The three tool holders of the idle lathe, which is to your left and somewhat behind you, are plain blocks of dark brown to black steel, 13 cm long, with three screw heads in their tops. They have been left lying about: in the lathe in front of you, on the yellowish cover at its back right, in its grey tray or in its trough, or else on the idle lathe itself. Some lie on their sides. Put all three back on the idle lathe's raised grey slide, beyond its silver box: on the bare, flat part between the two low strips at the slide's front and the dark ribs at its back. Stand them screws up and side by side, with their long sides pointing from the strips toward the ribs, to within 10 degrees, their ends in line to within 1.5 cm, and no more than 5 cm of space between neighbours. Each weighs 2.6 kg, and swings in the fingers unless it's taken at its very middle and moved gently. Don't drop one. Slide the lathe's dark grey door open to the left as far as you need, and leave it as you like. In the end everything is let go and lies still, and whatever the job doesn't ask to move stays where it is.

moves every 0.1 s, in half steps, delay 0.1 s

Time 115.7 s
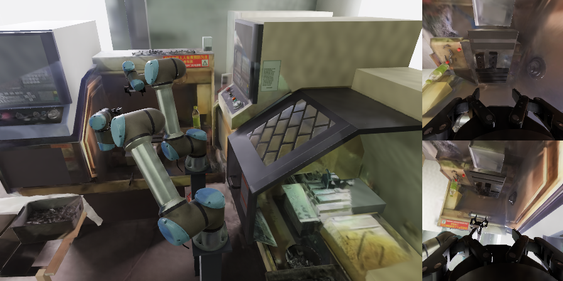C528 R347641622486521597403518482088 L357654726492581558401500486083

R587372403476496473500
R601384387474496474500
R614400371474494472500
R626418357474496472500
R634438347474496474500
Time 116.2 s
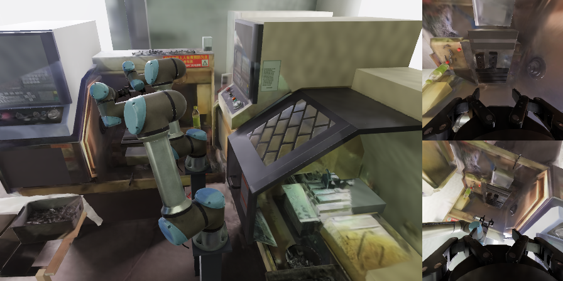C528 R371613594490545589410535473088 L357654726492581558401500486083

R640458339474496474500
R643476334475494476500
R645496333475494476500
R641512336475494478500
R635526342475496478500
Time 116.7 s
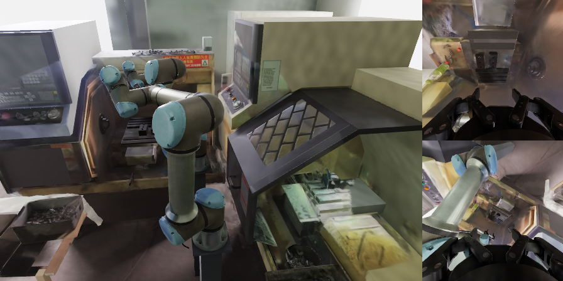C528 R400608561497562579419544462088 L357654726492581558401500486083

R625536353478496479500
R614544367481496483500
R600546383483496484500
R584544400484498488500
R567538419487498489500
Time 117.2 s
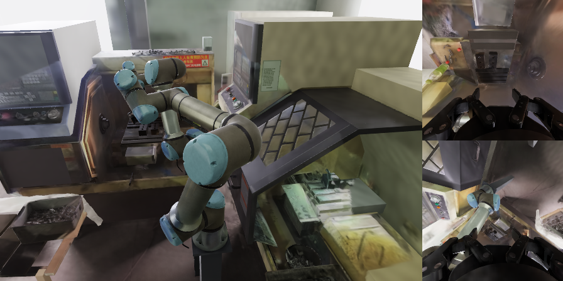C528 R426617530504574568427548452088 L357654726492581558401500486083

R550530440492498492500
R530520467495498495500
R515510486
R503502497
hold
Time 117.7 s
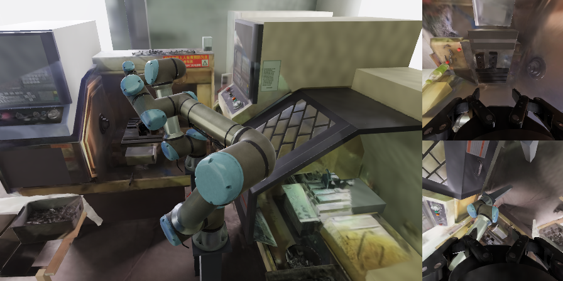C528 R435622519507577563429549449088 L357654726492581558401500486083

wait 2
R503500503
R513496509500504500500
R528492519499510498500
R545488529499516498500
R564484536499520496500
R580480542499524496500
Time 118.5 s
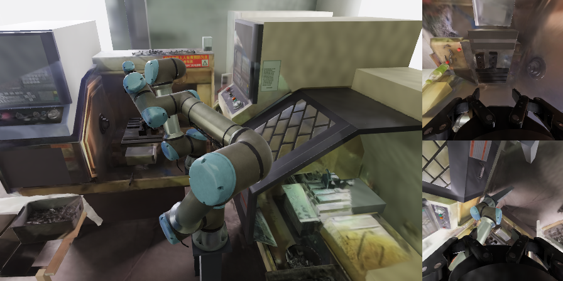C528 R441621523512577562427549453088 L357654726492581558401500486083

R595476544499528496500
R610474544499534496500
R625472540499536496500
R638468532499540496500
R650466523496542495500
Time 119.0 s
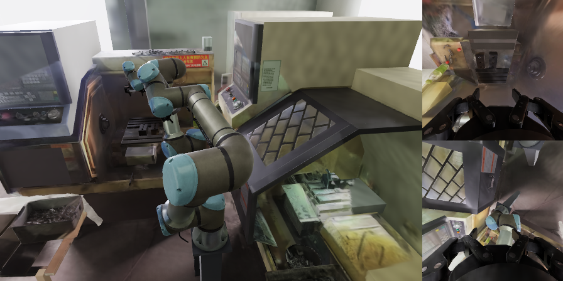C528 R464615533529577556419551472088 L357654726492581558401500486083

R656464509496546495500
R662464494495546495500
R664462479495548497500
R665462465495550497500
R660462447495552495500
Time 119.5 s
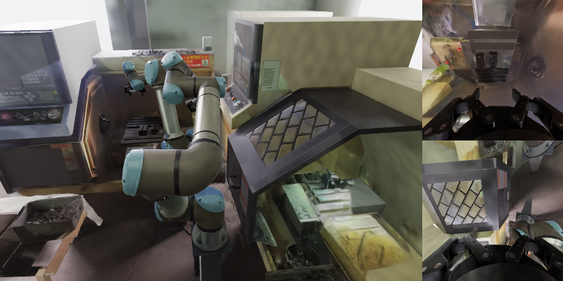C528 R500607533549578539416554500088 L357654726492581558401500486083

R655462430493552496500
R646460414493552498500
R634462400494552500500
R619464390494552500500
R603464384494550500500
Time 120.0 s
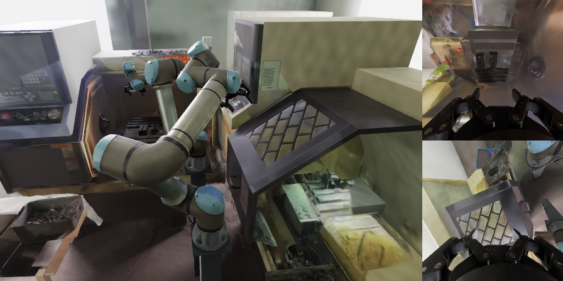C528 R534599515561578512423556531088 L357654726492581558401500486083

R587466378494550500500
R570468377494548500500
R555470377494546502500
R542470381494544502500
R529472386495542504500
